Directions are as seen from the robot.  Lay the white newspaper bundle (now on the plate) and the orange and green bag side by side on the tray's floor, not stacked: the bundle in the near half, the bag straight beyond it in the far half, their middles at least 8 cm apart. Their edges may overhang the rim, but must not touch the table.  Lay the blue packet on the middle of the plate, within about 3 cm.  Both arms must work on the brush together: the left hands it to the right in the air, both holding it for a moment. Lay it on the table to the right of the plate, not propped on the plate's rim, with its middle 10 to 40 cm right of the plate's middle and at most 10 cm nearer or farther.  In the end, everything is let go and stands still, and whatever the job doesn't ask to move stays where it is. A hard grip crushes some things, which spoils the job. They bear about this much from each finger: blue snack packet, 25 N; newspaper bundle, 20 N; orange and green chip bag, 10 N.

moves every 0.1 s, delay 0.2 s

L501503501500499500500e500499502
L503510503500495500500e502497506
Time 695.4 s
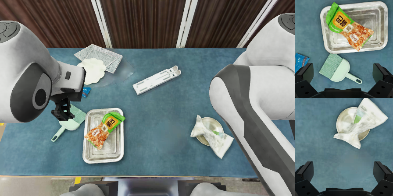C567 R561637306500600501499501400085e560555187 L436640306499600500496500400085e435555188

L507522506500489500500e504494513
L510533508500485500500e506491520
L512540508500481500500e506490525
L512544506500478500500e507490528
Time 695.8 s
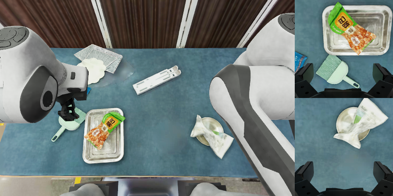C567 R561637306500600501499501400085e560555187 L438646307499600500508500400085e436554191

L512547503499477500500e507490531
L511549500499475500500e507491533
L510548496500475500500e506492532
L509546493500476500500e506494530
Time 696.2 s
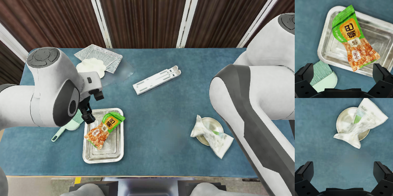C567 R561637306500600501499501400085e560555187 L443665309500600498542499409085e438550202

L507541490500477500500e505496528
L506535490500479500500e504497526
L505528490500483500500e503498521
L503521491500488500500e502499516
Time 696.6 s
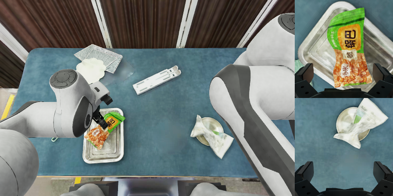C567 R561637306500600501499501400085e560555187 L446683305500600498571498430085e440547215

L501512496500493501500e501500510
L501504499e501500504
hold
hold
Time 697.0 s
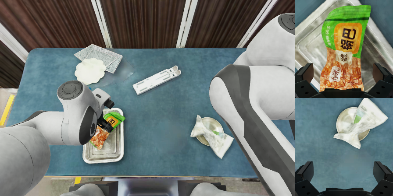C567 R561637306500600501499501400085e560555187 L447691302500600498581499442085e441547221

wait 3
L500507500
L500514499
L500524499
L500529499
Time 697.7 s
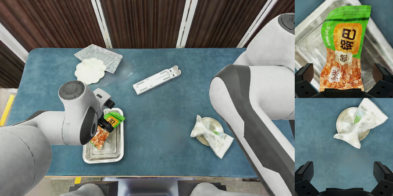C567 R561637306500600501499501400085e560555187 L447692302500600497582499442085e441547223

L500527500
L500524501
L500518502
L500515501
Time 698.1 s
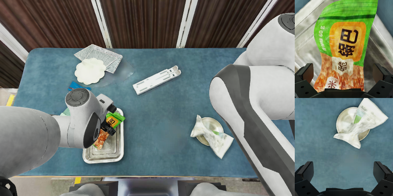C567 R561637306500600501499501400085e560555187 L447703301500600497582499442085e440548238

L500510500
L500507500
L500503501
L500502501
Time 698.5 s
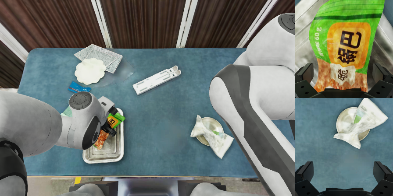C567 R561637306500600501499501400085e560555187 L447708301500600497582499442085e438550246

L500501501501499500486
L500501500501499500486
L500501499500500500489
hold
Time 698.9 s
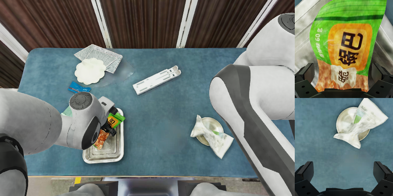C567 R561637306500600501499501400085e560555187 L447709302500600498582499443078e438550247

L500494500
L500486501
L501477508
L501473512
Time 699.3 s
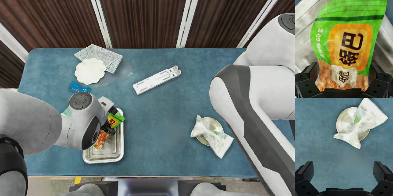C567 R561637306500600501499501400085e560555187 L447708301500600498582499443071e438550246

L501484509
L500495503
L500502499
hold
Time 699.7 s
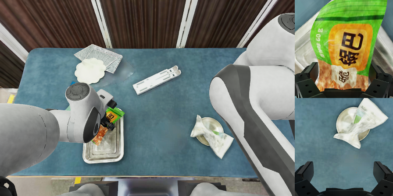C567 R561637306500600501499501400085e560555187 L448700305499600498582499443071e440548236

hold
hold
hold
R501503499 L500500503501507500500
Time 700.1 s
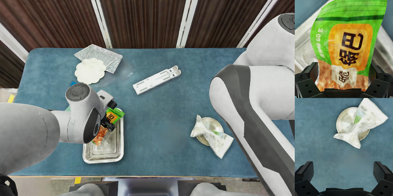C567 R561637306500600501499501400085e560555187 L448700305500600498582499443071e440548237

R501507499500501500500 L500500507501515499500
R503513498499502501500 L499500508500517499500
R504517497499503501500 L499501507500517499500
R504519497499504502500 L500502505500517499500
R503519497499504502500 L500502504500517499500
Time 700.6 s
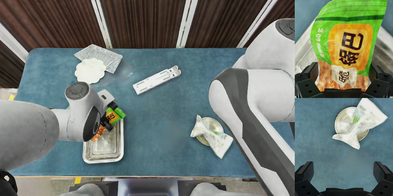C567 R562641305499600500497500400085e560555187 L447700307500600499568499426071e439548238

R504519496499504502500 L500503505500517499500
R504519497499505502500 L500504505501516499500
R504520497498505502500 L500505504501516499500
R504520497498505502500 L500506502500517499500
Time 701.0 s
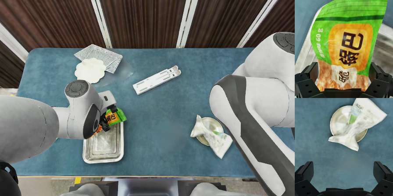C567 R564649304496600499491498400085e560554189 L447701309501600499546499411071e439548240

R504520498498505502500 L500506502500517499500
R504519497499506503500 L500506503500517498500
R504519497499506503500 L500509502500513498500
R504519497498506503500 L500512501500509499500
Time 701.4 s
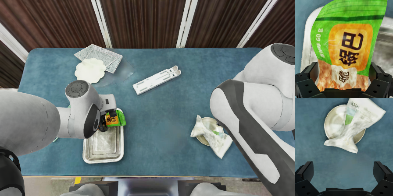C567 R565657302493600496483495402085e560553192 L447703310502600499521499402071e438549244

R503520496498506502500 L501511501500505500500
R504520497498506502500 L500508501
R504520497498506502484 L499503501500500500514
R504520497498506503484 L500502500500500500514
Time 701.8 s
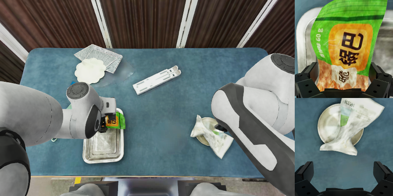C567 R567665300489599494474491404085e560551197 L447707310503600499510498400071e438551249

R504519498499505503487 L500501500500500500511
R504519496499505502500
R504519496498505502500 L500494500
R503520497498505502500 L500486500
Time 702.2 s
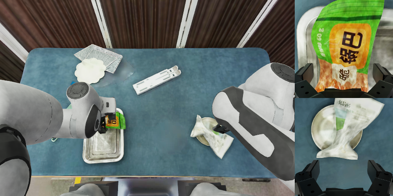C567 R568673298485599493466488407069e561549203 L447707310503600499510498400085e437551249

R504520498499505502500 L499474499
R504520497499505502500 L498469498
R504518496499504502500 L495469496501498499500
R504516498499503502500 L493473495501496498500
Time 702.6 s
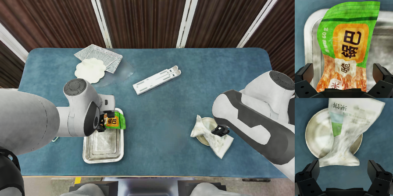C567 R570681297481598491459484410069e562548210 L447700311503600499510499400085e438549241

R502509499 L495484495
R501506500 L494488496500497499500
R500504500 L494489496501495498500
R500505499 L492486495501495498500
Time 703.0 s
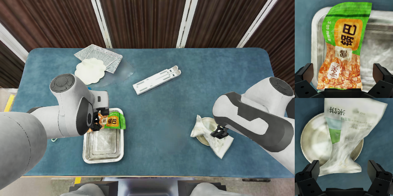C567 R571686296479597491456482412069e563547216 L444690310505600501514500401085e439547226

R501504499500501500500 L494489495501497498500
R501504500 L496494497
R501505500500501501500 L496496497500498499500
R501506499 L496494497
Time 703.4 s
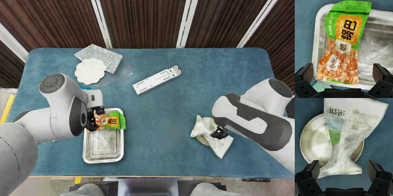C567 R571688295479597491456482412069e563547217 L442686309507600503520501402085e440547219

R500503500 L497495498
R500503500 L497496498500499499500
R500504500499501500500 L496496497
R501505499 L495494497501499499500
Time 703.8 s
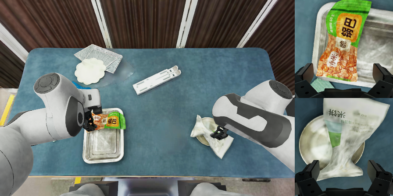C567 R571689295478597491455482412069e564547219 L440684308508600503522501402085e440547216

R501503500 L498496497
L499500498
hold
hold
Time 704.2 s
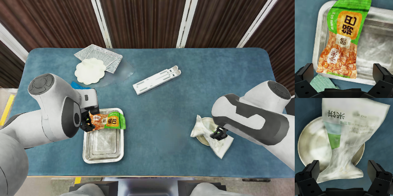C567 R572691295478597490454481413069e564547220 L439682307509600504523502403085e439547214

hold
R495506502 L494500497500498500500
R490510503 L487500494500497499500
R489520502 L477500490501494498500
R490526500501499500500 L472499487502492497500
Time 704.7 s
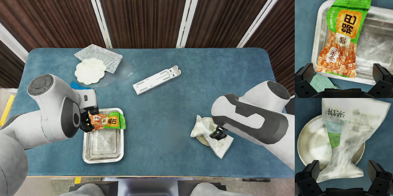C567 R570692295478597490454481413069e564547222 L437683307509600504525502403085e439547213

R493527498 L471499486503490496500
R494523498 L472499486504490496500
R496516500 L473500487504489496500
R497514500 L472501487503488495500
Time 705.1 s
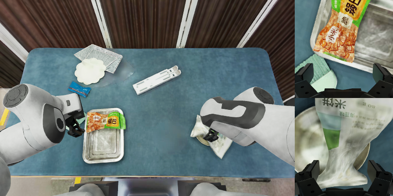C567 R566702295478597490455481412069e564547234 L426682302513599508538503407085e439548208

R498510500 L472502488503488495500
R499507500 L472502488504487495500
R499502501 L473504487504487495461e532500517
L474506487504487495461
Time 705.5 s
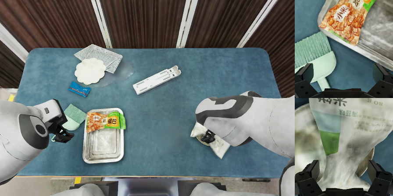C567 R565707294478597491455481412069e563549242 L413683297518597516555504417085e440549205

R500501500500500500481 L474507489503488495464
R500501500500500500481 L474508489503488495473
R500501500500500500485 L472510489503489495481
R500501500500500500494 L473510489504489496490
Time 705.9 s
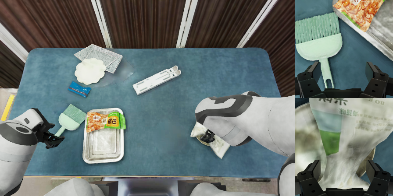C567 R565707294478597491455482412061e563549242 L402685292521595525571503430060e446548212

R500493500 L475511491503490496500
R500485500 L476511491502492497500
R496474499 L482509494501495497500
R493471497 L487506496501497498500
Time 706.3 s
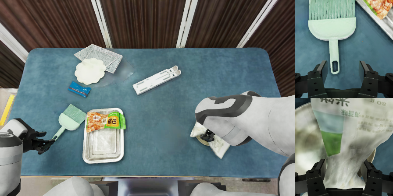C567 R565706295478597491455482412050e563549240 L391690287522592533582501442046e438547217

R495481496 L496502499
R494487497 L496502498
R493489497 L496502498501499500500
R491485498 L495503498
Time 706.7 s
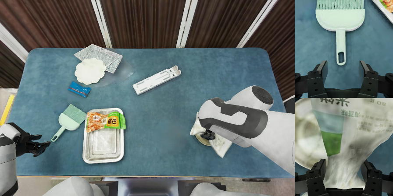C567 R563696295478597491455482412050e564547226 L386692285522591534584500446046e433547222

R494488498 L496502499
R497493497
R497495498
R496493498
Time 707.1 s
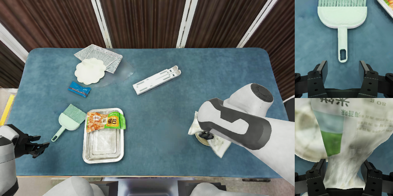C567 R560692294478597491455482412050e563547219 L384693285522591535584500446046e432547223

R497494498
R497495498
R497495498
R496494498
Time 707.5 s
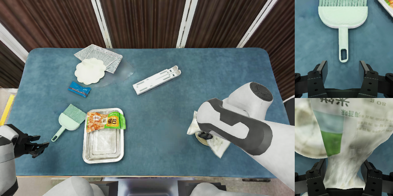C567 R558690294478597491455482412050e563547216 L384693285522591535584500446046e432547223

R498496499
hold
hold
hold
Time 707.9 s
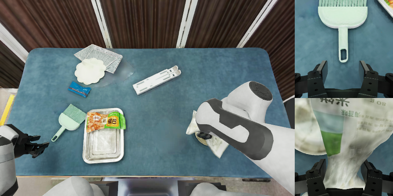C567 R557688294478597491455482412050e562547214 L384693285522591535584500446046e432547223

R496499503500499499500e500500503
R481497516500494498500e499499515
R457495532500488497500e495498532
R428495542500484497500e488499547
R400497538501481499500e479502552
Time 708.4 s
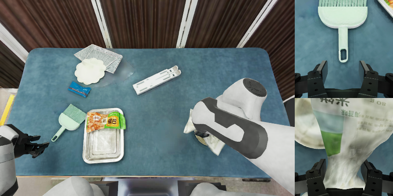C567 R551687298480598490461483409050e561547218 L384693285522591535584500446046e432547223

R374500523501478501500e469506550
R356504499500477503500e460511546
R351507474498478504500e454515539
R362508453496481505500e453518528
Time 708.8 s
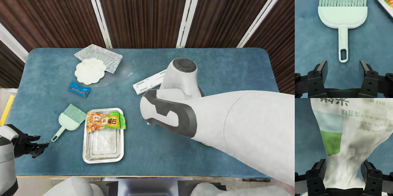C567 R505687309485598486492485401050e551549237 L384693285522591535584500446046e432547223

R381507440496482505500e454518517
R406505441496487504500e463516510
R455502468497494503500e482509505
R490500495e496503502
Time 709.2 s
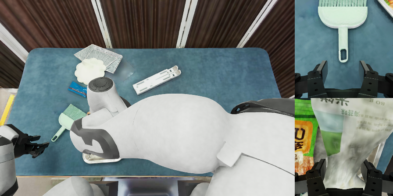C567 R449690287484596477523480405050e533555248 L384693285522591535584500446046e432547223

R501499503
R501499501
R499499499
hold
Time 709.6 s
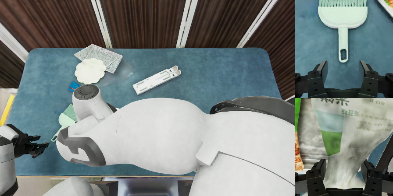C567 R443691283483595474526479406050e529557250 L384693285522591535584500446046e432547223

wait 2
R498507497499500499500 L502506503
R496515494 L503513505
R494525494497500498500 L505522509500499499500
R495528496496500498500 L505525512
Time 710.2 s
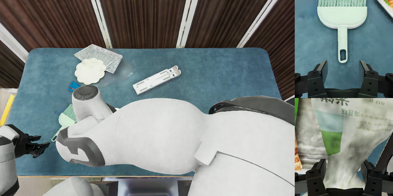C567 R442692282484595473526478406050e528558250 L385694285522591535584500446046e430547225

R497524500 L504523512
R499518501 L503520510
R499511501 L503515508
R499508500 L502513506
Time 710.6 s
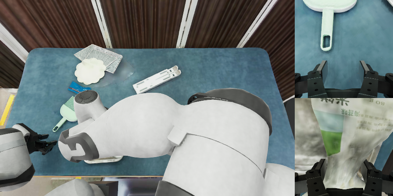C567 R441703280486594469526473407050e523563256 L387704289523591535585499447046e422549238

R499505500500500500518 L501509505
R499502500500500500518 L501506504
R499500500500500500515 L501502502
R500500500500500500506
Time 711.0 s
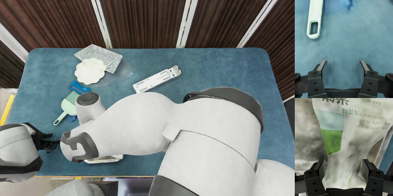C567 R441705280486594469525473407058e521565257 L388709291523591536585499447046e419551245

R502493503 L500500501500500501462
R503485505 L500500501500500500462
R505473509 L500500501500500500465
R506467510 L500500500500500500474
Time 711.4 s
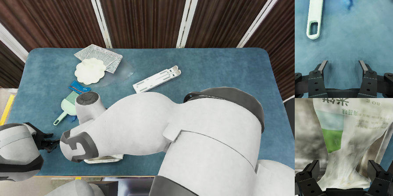C567 R441704281486594469525473407068e522564257 L388709291523591536585500447039e418551246

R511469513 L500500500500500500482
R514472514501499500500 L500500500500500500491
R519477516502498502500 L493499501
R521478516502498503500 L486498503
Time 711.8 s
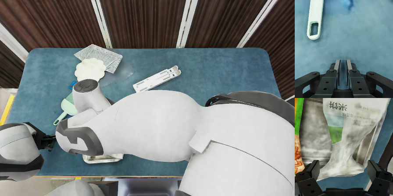C567 R443691285485594469526474407068e529559252 L388709291523591536585500447008e418551246

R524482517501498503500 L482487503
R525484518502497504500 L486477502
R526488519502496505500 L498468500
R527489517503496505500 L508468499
